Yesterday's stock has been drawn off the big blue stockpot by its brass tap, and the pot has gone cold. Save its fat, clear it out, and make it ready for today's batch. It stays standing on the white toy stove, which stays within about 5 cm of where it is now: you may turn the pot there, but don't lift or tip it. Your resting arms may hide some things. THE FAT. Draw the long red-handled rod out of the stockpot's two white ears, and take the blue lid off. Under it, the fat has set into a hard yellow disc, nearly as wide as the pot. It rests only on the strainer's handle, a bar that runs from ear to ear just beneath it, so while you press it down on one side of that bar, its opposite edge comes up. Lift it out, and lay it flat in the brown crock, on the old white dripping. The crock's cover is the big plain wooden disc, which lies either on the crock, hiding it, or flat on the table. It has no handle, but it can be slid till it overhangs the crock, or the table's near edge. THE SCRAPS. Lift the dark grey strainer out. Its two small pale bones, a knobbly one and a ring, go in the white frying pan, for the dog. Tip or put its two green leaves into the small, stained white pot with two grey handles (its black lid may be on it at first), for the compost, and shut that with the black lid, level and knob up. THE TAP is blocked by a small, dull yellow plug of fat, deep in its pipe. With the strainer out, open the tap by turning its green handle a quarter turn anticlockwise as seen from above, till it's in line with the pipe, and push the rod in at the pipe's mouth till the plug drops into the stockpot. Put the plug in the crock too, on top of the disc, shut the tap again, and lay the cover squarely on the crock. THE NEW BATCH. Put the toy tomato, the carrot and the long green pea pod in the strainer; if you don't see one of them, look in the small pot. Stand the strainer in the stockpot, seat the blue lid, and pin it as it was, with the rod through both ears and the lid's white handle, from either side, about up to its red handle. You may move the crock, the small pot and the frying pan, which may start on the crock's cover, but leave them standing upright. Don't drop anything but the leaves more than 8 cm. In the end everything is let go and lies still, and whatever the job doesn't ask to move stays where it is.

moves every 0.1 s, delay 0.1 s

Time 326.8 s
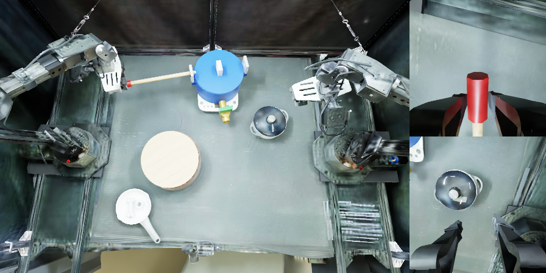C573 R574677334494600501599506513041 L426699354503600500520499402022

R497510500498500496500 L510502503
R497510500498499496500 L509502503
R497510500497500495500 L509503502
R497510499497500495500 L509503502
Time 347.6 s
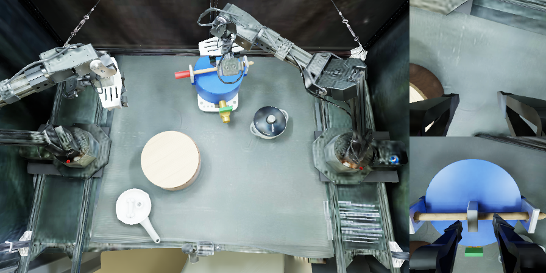C573 R514690375497600499599503513041 L431685335502600498520498402043

R499504498
R499501498
hold
hold
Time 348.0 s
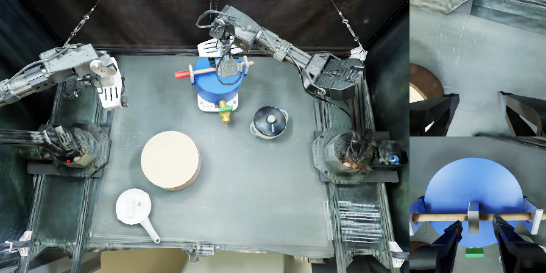C573 R513691375498600499599502513041 L431685335502600498520498402043

hold
R496502499
R493503498
R493501499
R494499499
R493498499
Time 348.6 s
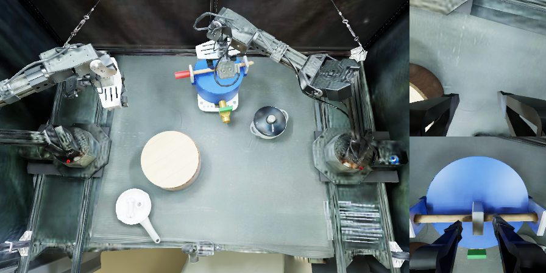C573 R512693374499600498599501513041 L431685335502600498520498402043

R493498500
R493498499
R494498499
R494498499
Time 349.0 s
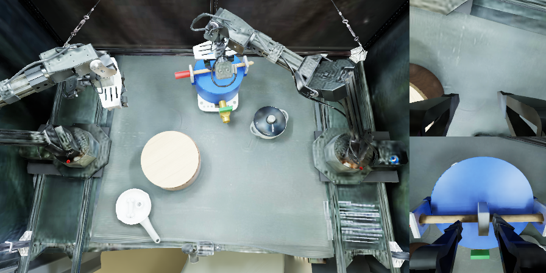C573 R510693374499600498599501513041 L431685335502600498520498402043

R495496500
R497496500
R498497500
R499497500
